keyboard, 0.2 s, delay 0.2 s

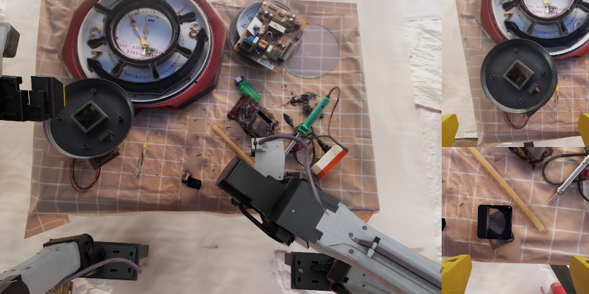R 85 678 112, -1 92 39, 100 -1 4, 75. L -319 494 229, 3 88 48, 100 0 -7, 94. Camera 814, 0 96 26, 100 0 0

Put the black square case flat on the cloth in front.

R> a4 f11 w2 x1
